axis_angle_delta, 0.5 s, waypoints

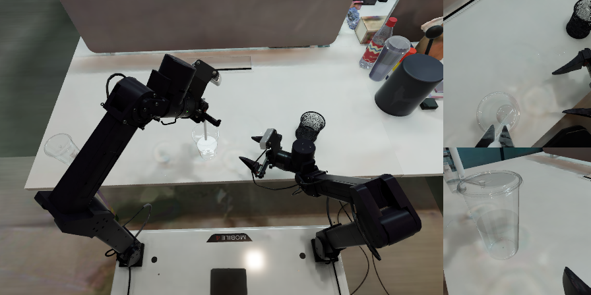R 306 -81 129, 49 85 -19, 86 -51 -8, 87. L 315 50 351, 55 -39 -74, -64 -76 -8, 7. Camera -101 2 866, 49 1 -87, -2 -100 -2

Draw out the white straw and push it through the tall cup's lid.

right position: -0.5 2.1 1.4; rotation: 0.23 -0.63 0.74 8.7; gripper: 8.7
left position: -0.1 0.0 -0.2; rotation: 0.20 0.77 0.61 0.5; gripper: 0.0
